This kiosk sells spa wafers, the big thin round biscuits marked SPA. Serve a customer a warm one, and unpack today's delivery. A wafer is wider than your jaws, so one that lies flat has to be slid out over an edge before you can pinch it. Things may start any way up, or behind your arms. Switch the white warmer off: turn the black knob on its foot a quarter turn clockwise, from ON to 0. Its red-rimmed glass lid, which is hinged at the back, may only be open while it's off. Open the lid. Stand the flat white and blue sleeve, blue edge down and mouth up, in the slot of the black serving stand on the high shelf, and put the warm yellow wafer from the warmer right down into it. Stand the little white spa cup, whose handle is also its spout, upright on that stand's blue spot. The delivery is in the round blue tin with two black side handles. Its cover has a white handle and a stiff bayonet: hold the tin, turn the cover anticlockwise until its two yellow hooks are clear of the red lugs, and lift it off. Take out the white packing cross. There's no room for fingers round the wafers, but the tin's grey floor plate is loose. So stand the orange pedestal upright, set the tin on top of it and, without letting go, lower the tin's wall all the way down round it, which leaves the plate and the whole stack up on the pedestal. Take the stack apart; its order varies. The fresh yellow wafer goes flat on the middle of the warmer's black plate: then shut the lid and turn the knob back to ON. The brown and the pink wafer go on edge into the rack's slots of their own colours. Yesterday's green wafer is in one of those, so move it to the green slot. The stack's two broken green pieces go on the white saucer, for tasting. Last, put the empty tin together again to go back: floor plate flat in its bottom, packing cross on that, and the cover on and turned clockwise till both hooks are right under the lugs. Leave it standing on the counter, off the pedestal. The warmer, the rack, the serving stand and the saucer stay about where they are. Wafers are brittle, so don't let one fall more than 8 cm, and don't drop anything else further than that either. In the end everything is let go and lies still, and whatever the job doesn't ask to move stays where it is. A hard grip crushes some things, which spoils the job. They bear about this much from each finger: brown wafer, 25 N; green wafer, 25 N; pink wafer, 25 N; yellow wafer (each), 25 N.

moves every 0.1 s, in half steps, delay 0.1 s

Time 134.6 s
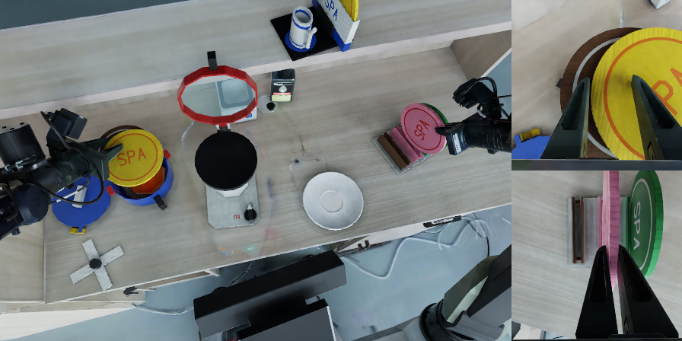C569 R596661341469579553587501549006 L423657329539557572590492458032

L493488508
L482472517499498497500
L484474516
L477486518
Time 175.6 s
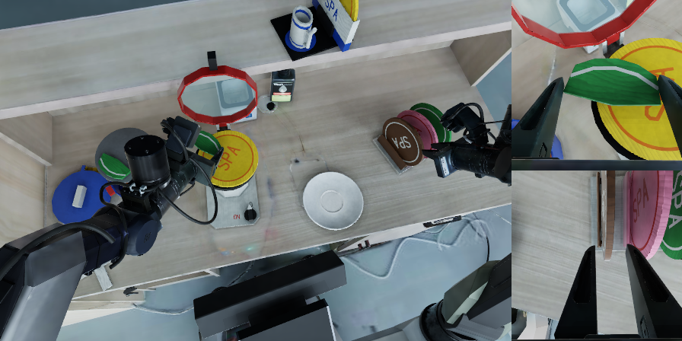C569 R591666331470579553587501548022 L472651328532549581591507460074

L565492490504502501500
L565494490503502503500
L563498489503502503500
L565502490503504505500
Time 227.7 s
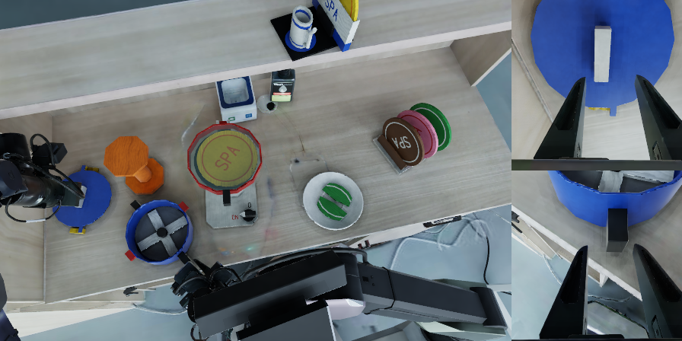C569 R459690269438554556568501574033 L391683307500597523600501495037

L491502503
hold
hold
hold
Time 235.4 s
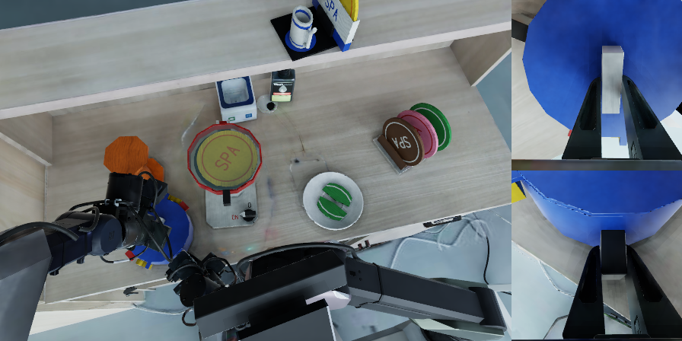C569 R455694275440554559570501571016 L441683289508597522593501463014

L500512500500520500490
L501512498497530501490
L499512497497534501490
L497512497497534501490
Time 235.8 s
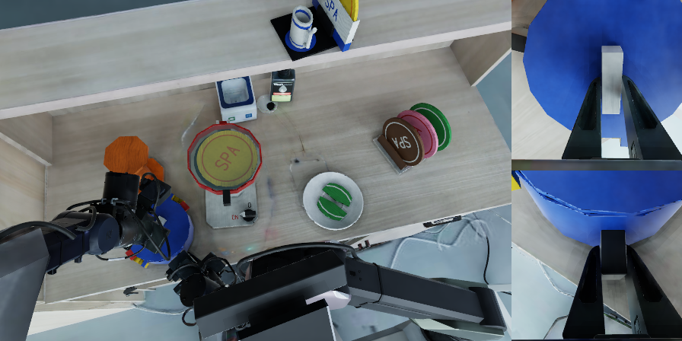C569 R455694276440554559570501571016 L442683289511597522586502449014

L497512497497534501490
L497512497497534501490
L497512495496526501490
L497512495495516503490
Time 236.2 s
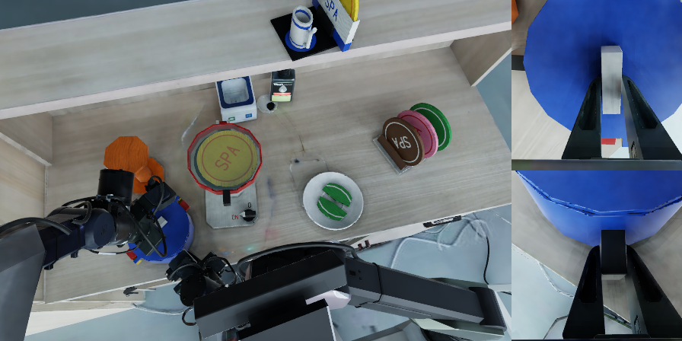C569 R455694276440554559571501571016 L441683290516597520572502431014

L499510496497514503490
L499512496497516501490
L497512495497510501490
L497510495497506501490
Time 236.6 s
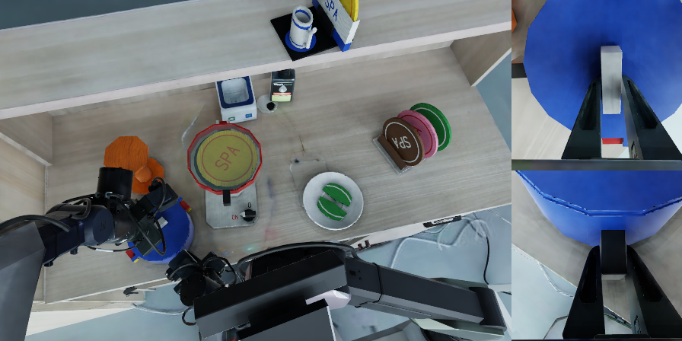C569 R455694276440554559570501571016 L441683290517597518566502425014

R498500499499500502514 L497510495497504501514
R500500500500500500505 L497510495497504501506
L499510496
R503500505 L499504497
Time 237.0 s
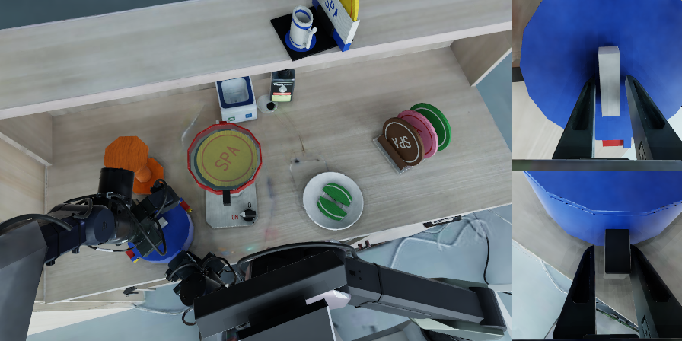C569 R455694275439554558569502572022 L442684289517597517564502423022

R501500503 L499504497
L499504497
L499504497
R499500502500500500520 L498504499497500501519
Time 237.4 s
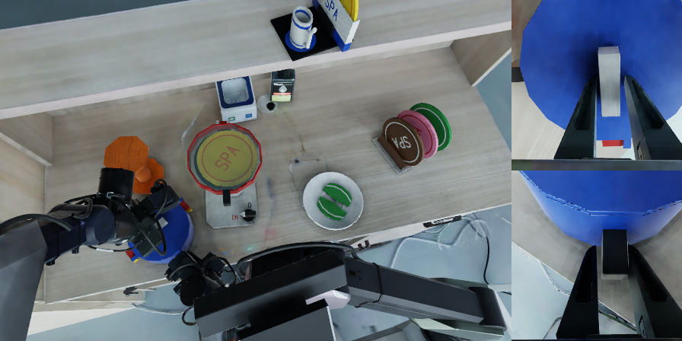C569 R455695276440554558570501571021 L442684289517597517564502423021

R499500502500500500520 L498504499497500501519
R500500500499500502511 L501504496498500499511
L503504492
L503504492
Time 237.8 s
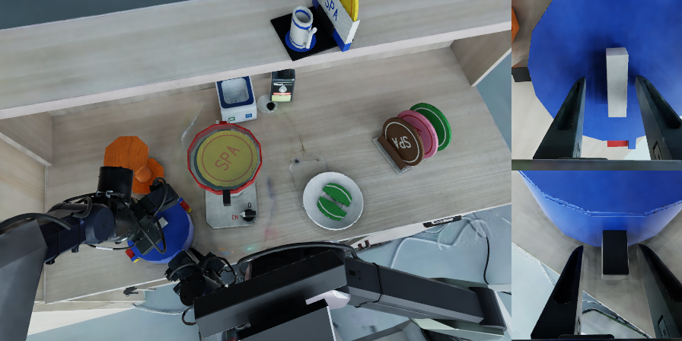C569 R455694276440554558570501571040 L441684291516597518565504424038

L503504492
L503504492
L503504492
L503504492
R515488488 L499482489
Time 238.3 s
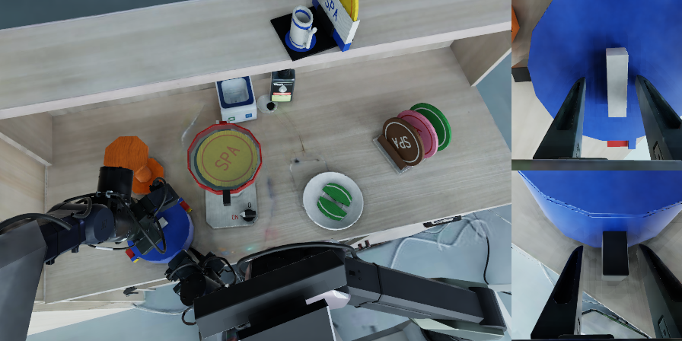C569 R455694276439554559570501571040 L441684291516597518565504424038

R528476473 L494460485
R540454475500500500510 L492440491
R541432480501500503510 L491428503506500500500
R537434498501502504526 L493450508506498500500
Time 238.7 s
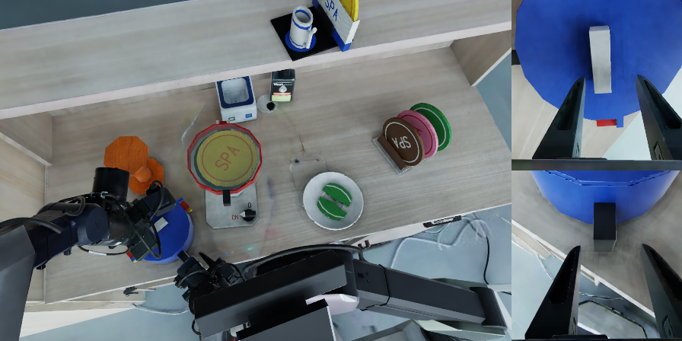C569 R462691272441555559570500571047 L440679286516598513564500423039

R526446504501500504521 L497474509
R519460506499500502511 L499490508
R515468505 L498490506
R511472504 L498490506
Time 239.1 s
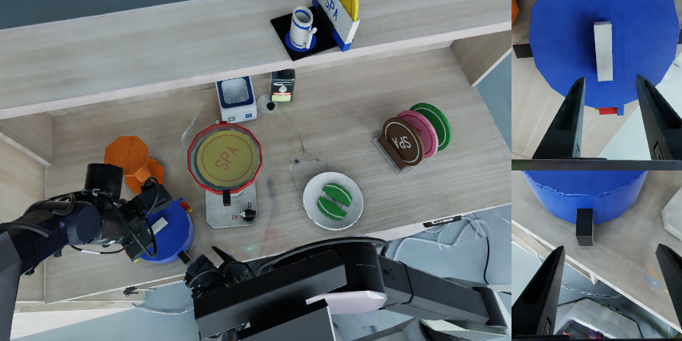C569 R467683273440555559570500571070 L440675287516598515564501423039

R510476501 L500488506
R508480501 L500490506
R508480503 L499494504
R509480503
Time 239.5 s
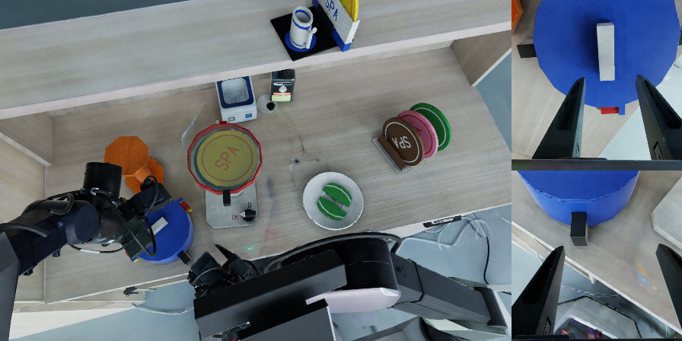C569 R469680273440555559570500571070 L440675287516597516564501423039

R508482503
R504486501
R502490501
R501494498
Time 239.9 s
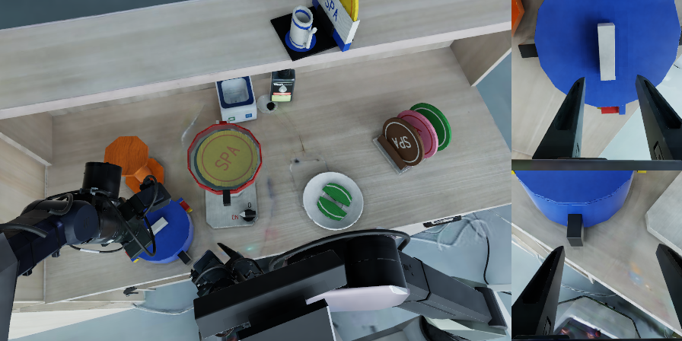C569 R470678274440555559570501571070 L439674287516597516564502423039

R501494498
R498494499
R500496500
R500496500
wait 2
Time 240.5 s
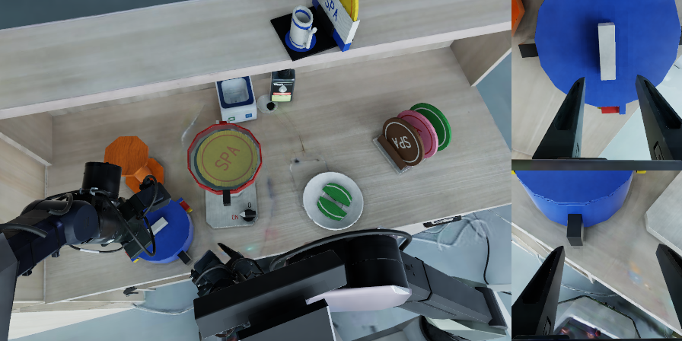C569 R470678273440555559570501571070 L439674287516597516564502424039

hold
hold
hold
hold
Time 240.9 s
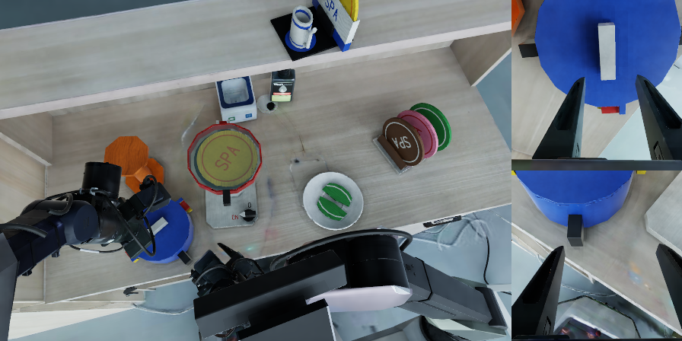C569 R470678273440555559570501571070 L439674287516597516564502424039

hold
hold
hold
hold
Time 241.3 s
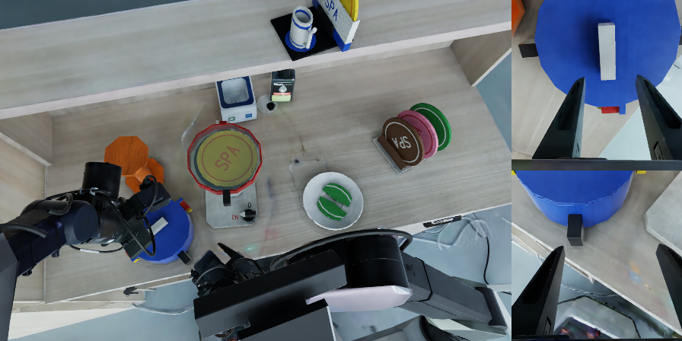C569 R471678273440555559570501571070 L439674287516597516564502424039

hold
hold
hold
hold
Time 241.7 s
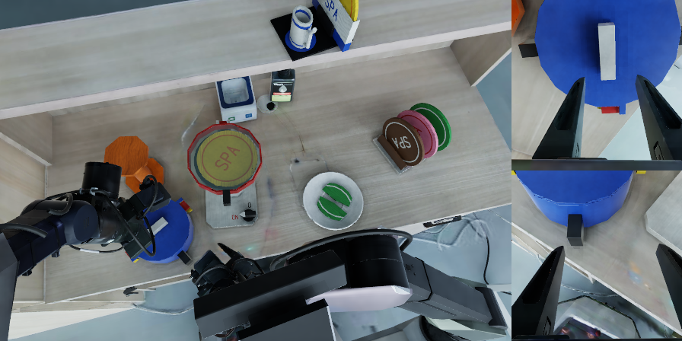C569 R471678273440555559570501571070 L439674287516597516564502424039

done
